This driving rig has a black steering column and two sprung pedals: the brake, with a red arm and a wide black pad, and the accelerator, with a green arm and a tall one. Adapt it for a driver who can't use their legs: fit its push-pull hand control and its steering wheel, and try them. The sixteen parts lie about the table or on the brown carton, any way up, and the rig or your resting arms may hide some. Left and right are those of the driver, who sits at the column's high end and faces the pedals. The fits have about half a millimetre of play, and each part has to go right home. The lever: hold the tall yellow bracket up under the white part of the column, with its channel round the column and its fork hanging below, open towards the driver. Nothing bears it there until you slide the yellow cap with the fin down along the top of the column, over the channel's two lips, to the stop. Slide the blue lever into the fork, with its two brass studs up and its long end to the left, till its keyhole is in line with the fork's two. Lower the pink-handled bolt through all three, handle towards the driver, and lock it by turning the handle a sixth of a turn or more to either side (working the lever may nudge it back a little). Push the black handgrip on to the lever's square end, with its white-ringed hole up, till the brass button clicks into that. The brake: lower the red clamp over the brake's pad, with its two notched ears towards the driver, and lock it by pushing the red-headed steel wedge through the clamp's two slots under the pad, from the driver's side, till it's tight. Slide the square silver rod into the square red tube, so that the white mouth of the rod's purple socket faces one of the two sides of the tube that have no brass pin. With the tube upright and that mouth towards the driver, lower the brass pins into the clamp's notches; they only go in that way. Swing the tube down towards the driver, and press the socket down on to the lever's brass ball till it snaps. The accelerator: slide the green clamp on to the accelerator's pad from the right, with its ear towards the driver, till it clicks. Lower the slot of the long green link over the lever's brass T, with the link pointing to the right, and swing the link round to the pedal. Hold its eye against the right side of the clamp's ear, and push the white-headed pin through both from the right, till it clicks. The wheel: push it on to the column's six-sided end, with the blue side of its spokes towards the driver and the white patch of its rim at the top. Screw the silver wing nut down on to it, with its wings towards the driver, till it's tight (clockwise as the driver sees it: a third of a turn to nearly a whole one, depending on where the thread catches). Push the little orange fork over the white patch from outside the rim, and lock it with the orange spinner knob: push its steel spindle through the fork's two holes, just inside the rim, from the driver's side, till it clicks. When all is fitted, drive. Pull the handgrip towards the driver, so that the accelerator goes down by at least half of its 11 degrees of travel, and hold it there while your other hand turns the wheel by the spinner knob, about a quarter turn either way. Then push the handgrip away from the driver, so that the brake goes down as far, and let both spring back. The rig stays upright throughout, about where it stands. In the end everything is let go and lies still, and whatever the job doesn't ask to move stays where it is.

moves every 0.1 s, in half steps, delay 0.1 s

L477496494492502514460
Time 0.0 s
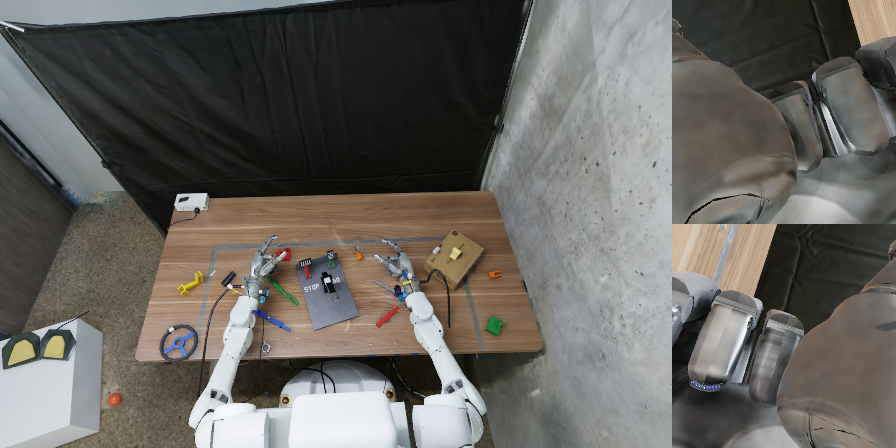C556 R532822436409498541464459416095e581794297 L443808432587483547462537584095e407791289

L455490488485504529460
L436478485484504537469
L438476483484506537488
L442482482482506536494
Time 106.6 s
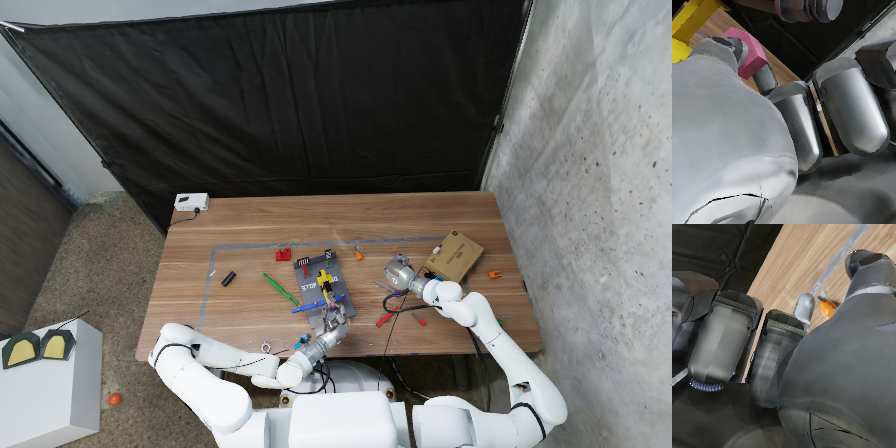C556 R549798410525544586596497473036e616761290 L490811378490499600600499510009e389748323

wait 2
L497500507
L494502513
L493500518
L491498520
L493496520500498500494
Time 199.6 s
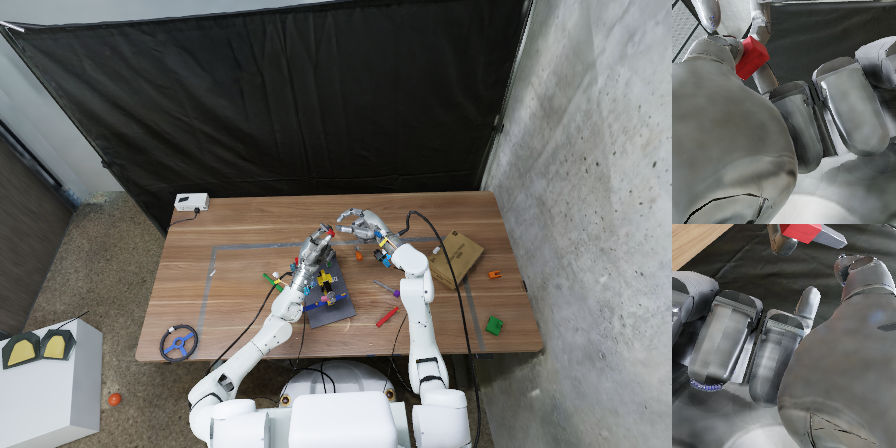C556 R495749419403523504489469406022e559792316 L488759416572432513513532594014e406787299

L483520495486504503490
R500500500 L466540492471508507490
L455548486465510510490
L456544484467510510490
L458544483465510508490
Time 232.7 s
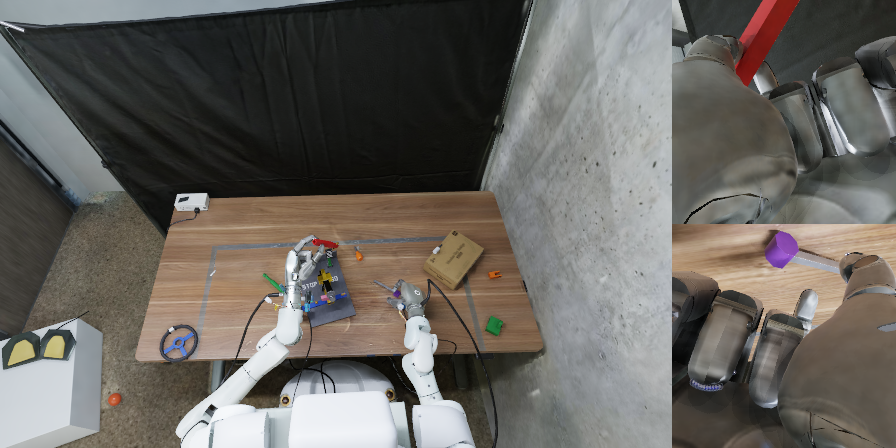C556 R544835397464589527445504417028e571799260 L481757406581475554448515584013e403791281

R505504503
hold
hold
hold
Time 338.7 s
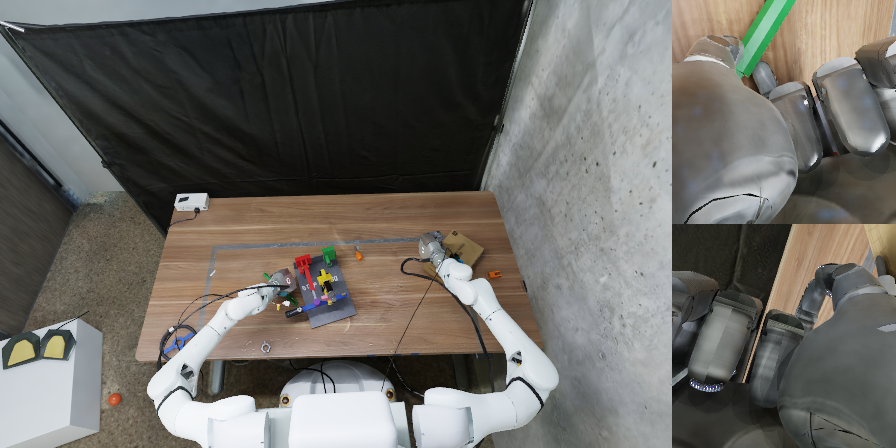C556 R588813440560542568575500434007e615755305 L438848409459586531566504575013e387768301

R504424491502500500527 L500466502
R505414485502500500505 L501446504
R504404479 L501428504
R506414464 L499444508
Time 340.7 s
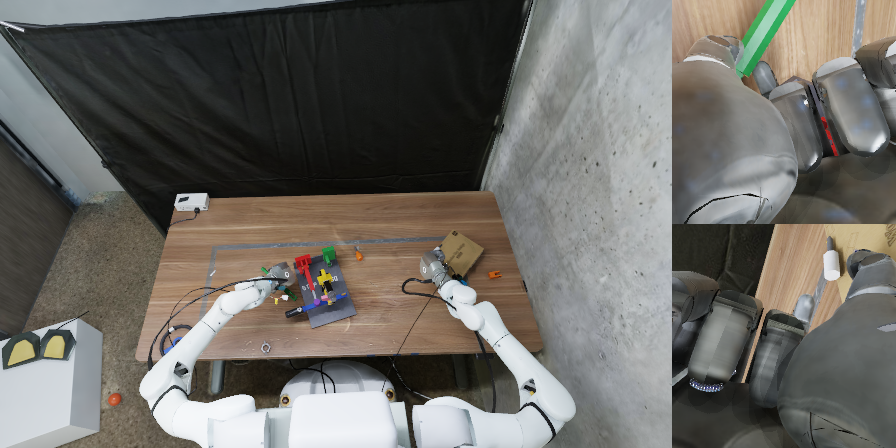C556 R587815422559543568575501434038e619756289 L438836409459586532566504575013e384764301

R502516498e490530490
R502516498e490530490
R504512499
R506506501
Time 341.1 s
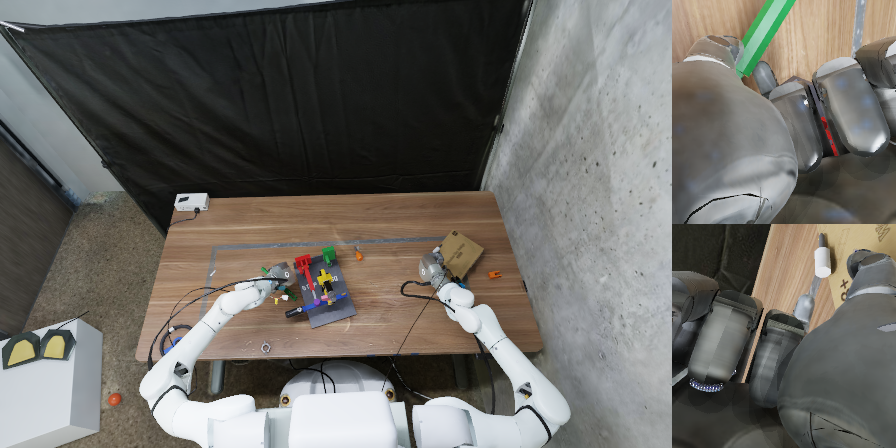C556 R587818422560542568575501434038e617760288 L438836409459586532566504575013e384764301

R504502501
hold
hold
R496516525500500500496
R491532548
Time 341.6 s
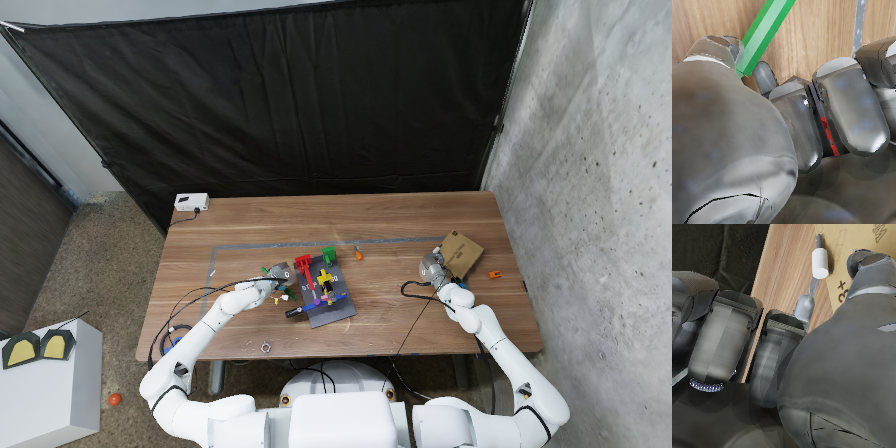C556 R587819422560542568575500434038e616761289 L438836409459586532566504575013e384764301

R485536560500500498500
R484528558
R488518545
R501514536
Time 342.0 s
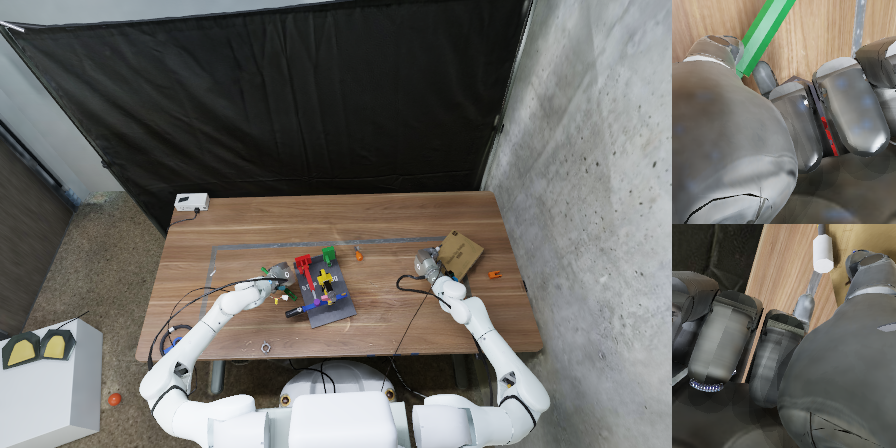C556 R585826432561542568575499434037e611768296 L438836409459586532566504575013e384764301

R508512531
R511512526
R508510521
R507506515e499494514
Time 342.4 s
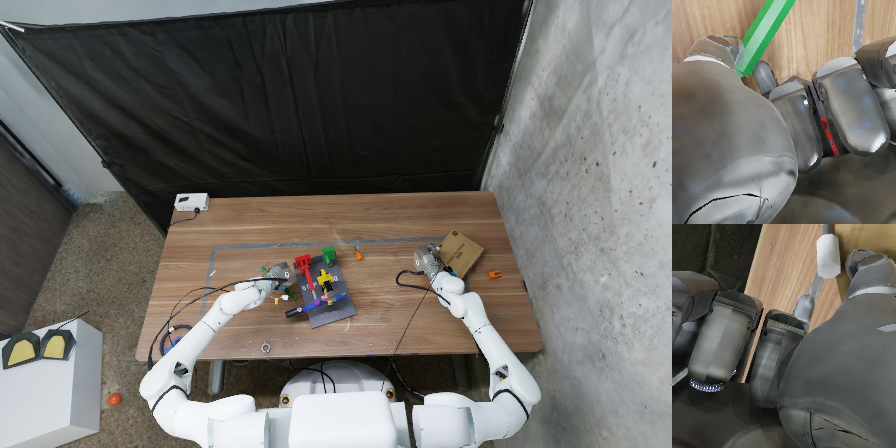C556 R586829437560542568575500434037e608771301 L438836409459586532566504575013e384764301

R508504511e500494512
R510504510
R512504512
R511504514
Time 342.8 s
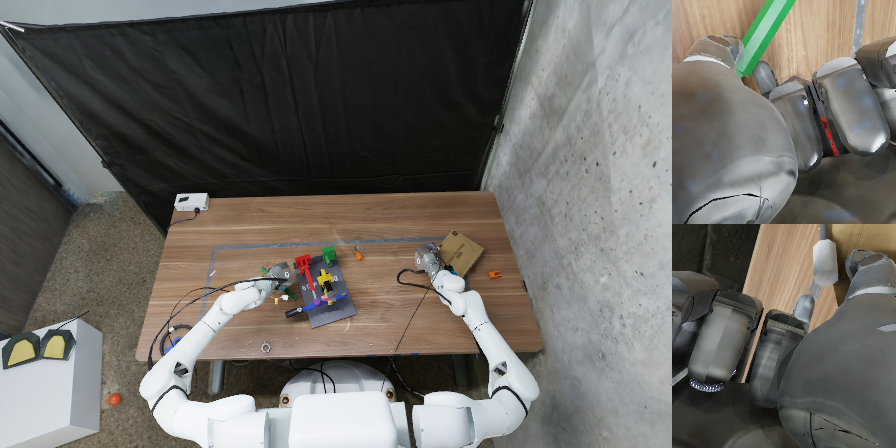C556 R587830439560542568575499434037e608770303 L438836409459586532566504575013e384764301

R510502510
R505500505
R502500502
hold
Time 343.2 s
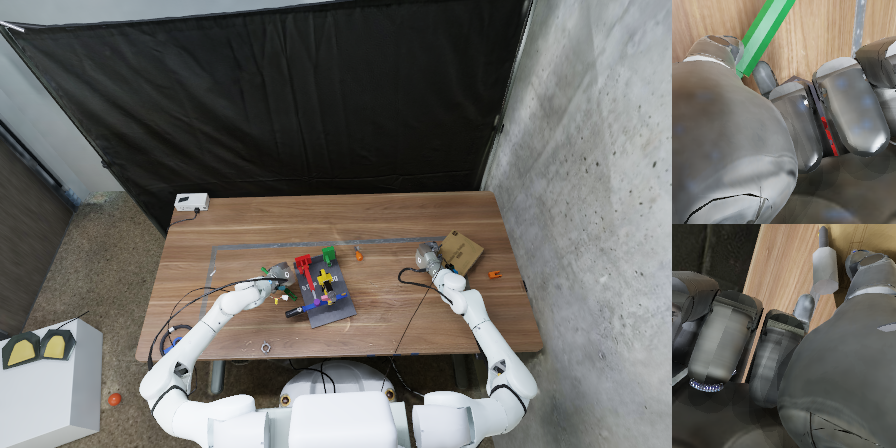C556 R588831440560542568575500434037e607770304 L438836409459586532566504575013e384764301

hold
R502498502500500500464
R502500502500500500464
R500498502500500500491
R500498500500500500491
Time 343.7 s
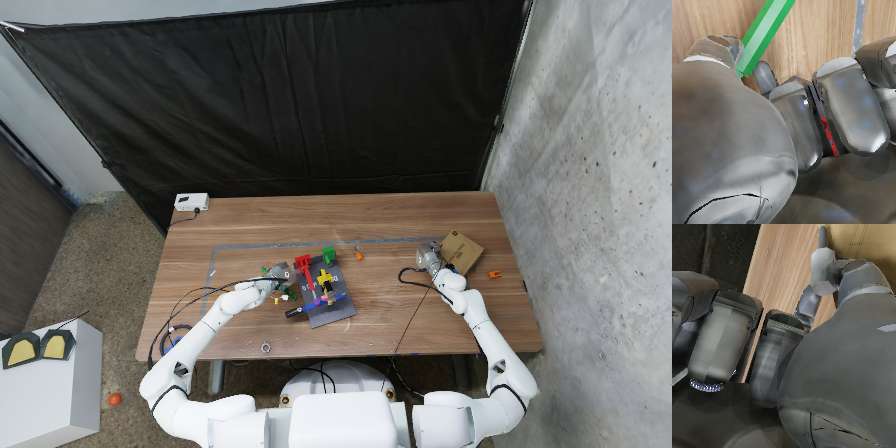C556 R588831441560542568575500434012e607770304 L438836409459586532566504575013e384764302

R500498500500500500491
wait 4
R502470500 L520458496501512506490
R502438500 L540416495502524510490
R498400500502506510491 L555384500506530511490
R493382497502510520491 L550378505508530511490
R491372494505514528491e528454489 L552380505506530511490
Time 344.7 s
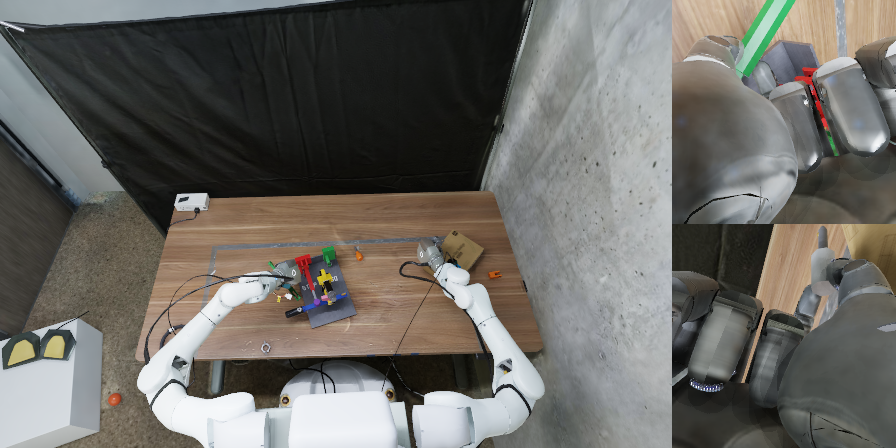C556 R588818440560546565573503431012e610766303 L446822406459583538577508564013e384759306

R494374491505518530491e528456489 L552380505506530513490
R494378489503518530491 L560384503508534513490
R490378488503518530491 L565390500506536513490
R492374489503518530491 L567394500506538513490
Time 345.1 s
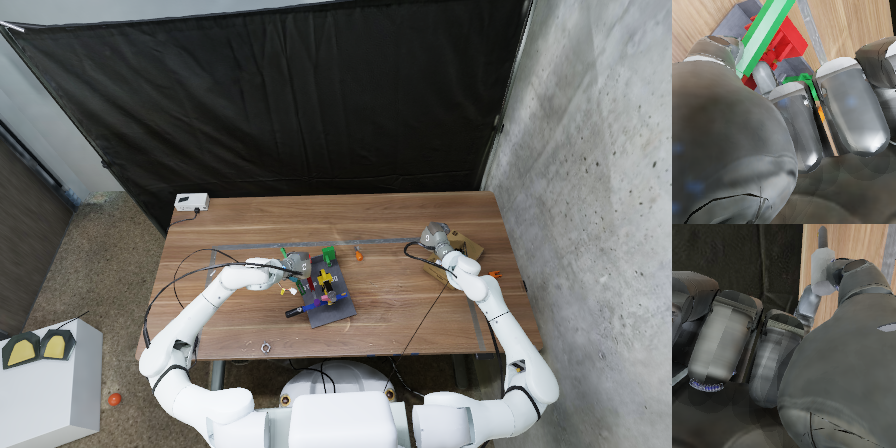C556 R585795437556558559561519423012e615759301 L456801405462579549588514545013e386752316

R492374489504518532491 L568396504507538515490
R492380491502520532491 L565412502507538515490
R490386490502522532491e503486514 L567424500507538515490
R488400490500522533491e499486518 L565448498505536515490
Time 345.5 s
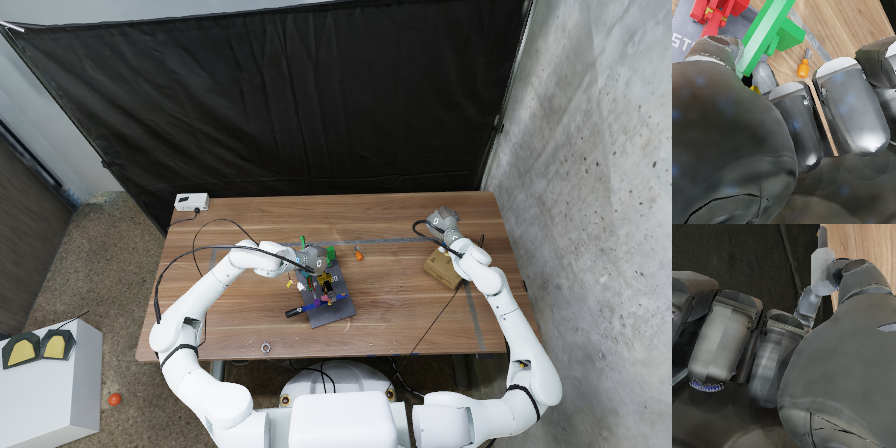C556 R583773434549571551544530415012e615757302 L470784403469574560595523521013e393743329

R490410492500522531491 L563462499504534513490
R493442497499514518491 L542480498503522508490e523458528
R489442496500512520491 L540484499504522509490e523452524
R488436490497518527491 L546482498504530513490
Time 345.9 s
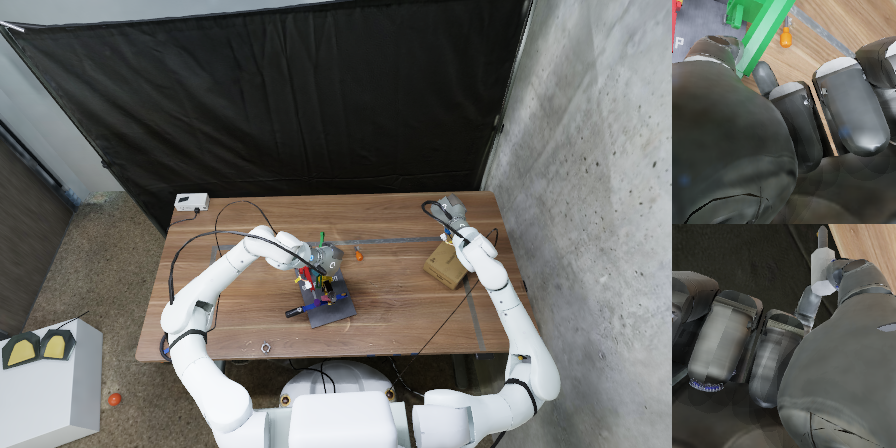C556 R582759432542580543527535410012e614755306 L481778402477570568596529501013e401735338

R489444496500514520491 L540484499502524510490
R489438496500512520491e498478523 L542482498502522510490
R488436490495516527491e501470526 L550482497504528511490e542450527
R495444495499514518491 L544484494503522508490e526448518
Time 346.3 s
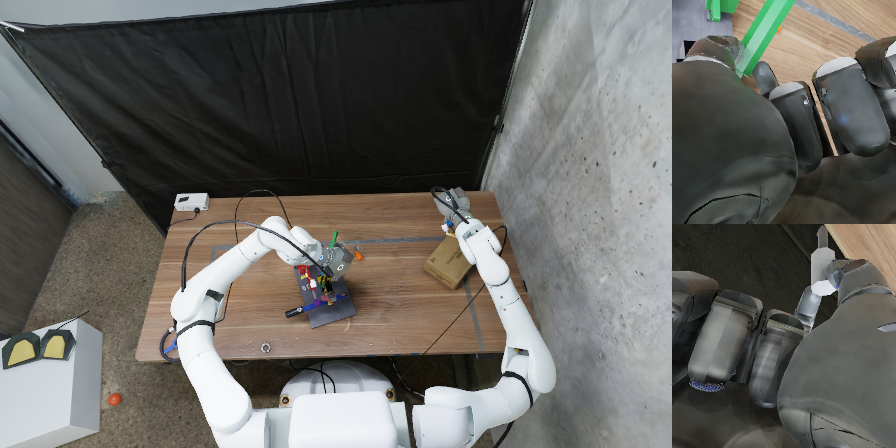C556 R580749430532588536510535407012e613754311 L489775401485567572592537485013e408729343

R491452494497514519491 L540482497504524511490
R486458488491518526491 L553482498504530513490
R482458489490520532491e502458524 L568490492503538516490
R482466491490520532491e509450515 L564502492505538517490e555438514
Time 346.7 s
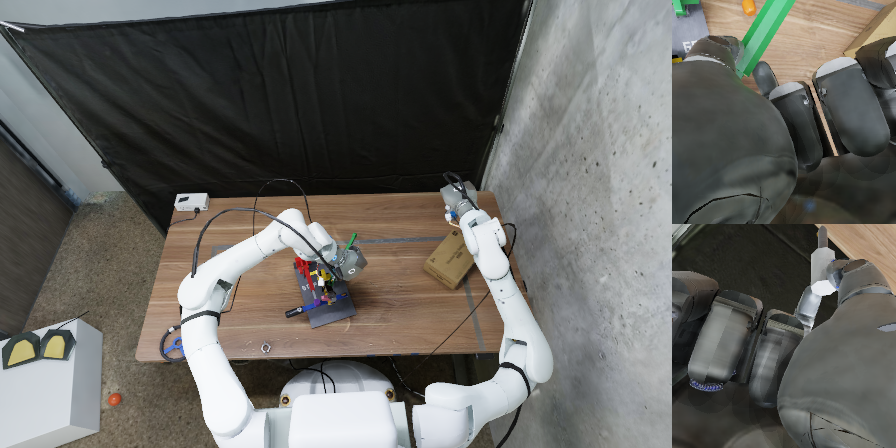C556 R578740428520594528493530405012e612750316 L500772400496565576584543467013e415718347

R492476489489522526491 L561522491503536518490
R488480488489520526491 L561536491503534516490
R489484494493512520491e505468505 L541530490502522510490
R491486496493512520491e512460498 L537536491502522510490e530458499
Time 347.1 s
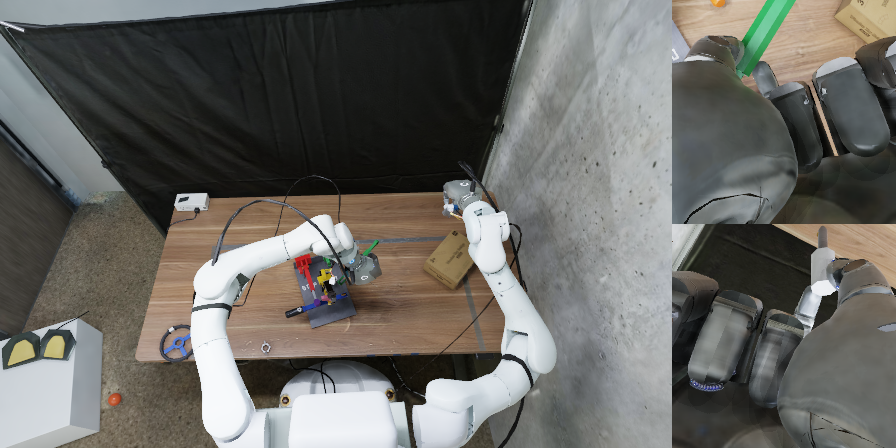C556 R576736425504598518475519405012e612744320 L512776398507564577569552450013e426710349

R497486492491516520491 L546542496504528509490e542450498
R493486493493512518491 L533536500504524511490
R493486495493512518491e505468503 L527542501504520511490
R495488495491514520491e506460501 L537552501504522511490
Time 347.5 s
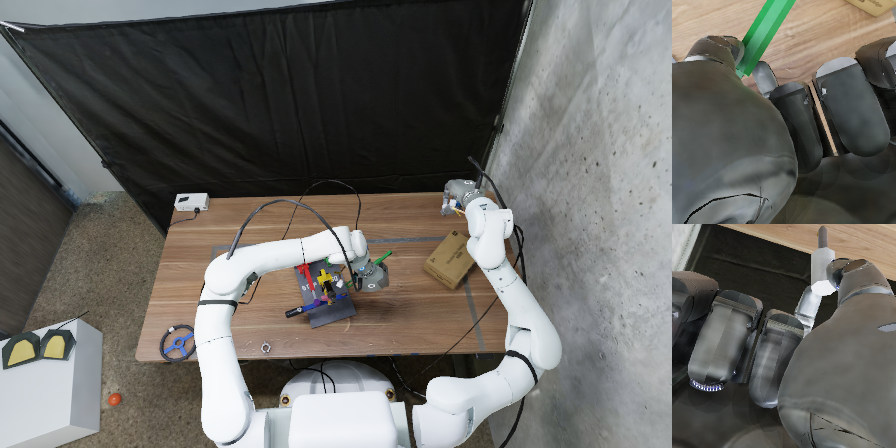C556 R574734423492599513465509407012e613738321 L520784397517563576557557440013e433705349

R499486494491514518491 L541558492502522510490e553498502
R497490496494508511491 L524538496499514506490e535494500
R498492498496506509491 L514530501501510506490
R497494496494506509491e507470495 L516528507503510506490
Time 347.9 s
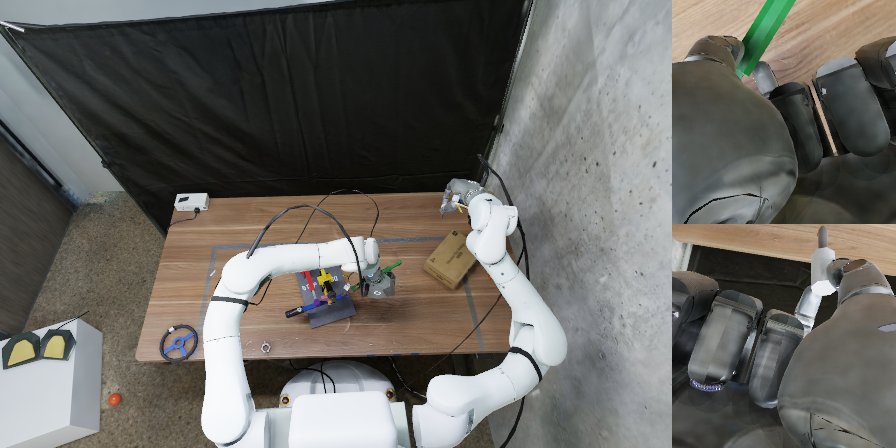C556 R573732422482598508458500409012e613732321 L526792395523563574545560434013e440704350

R499492496494506509491e509468492 L520532498501512506490
R504490499497506507491 L514528499501510504490
R502492502499504506491 L512524500500508502490
R502498500497502507491 L508520501
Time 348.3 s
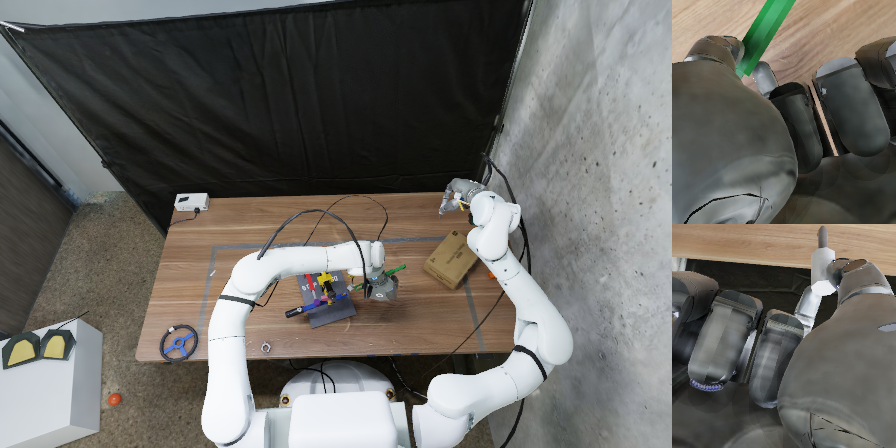C556 R572731421477597506455494411012e614728321 L529797395526563573539562432013e445706350

R500498500497502505491e506474491 L508516499500504502490
R500496500497504505491e508468488 L508516501501504504490
R506492499 L508516501501506504490
R502494500499504504491 L508514501
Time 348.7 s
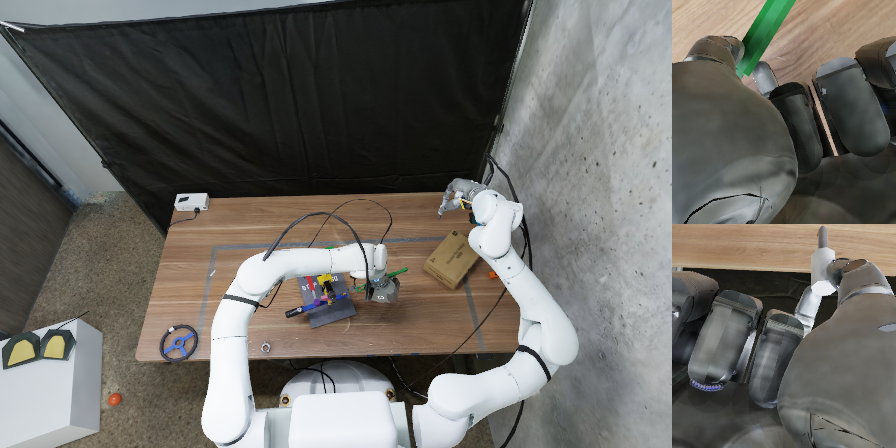C556 R572731421473596504454491412012e615725319 L531800395527563572535563431013e447707350

L504510501
Re505486493 L502506502
Re505486493
R504498501
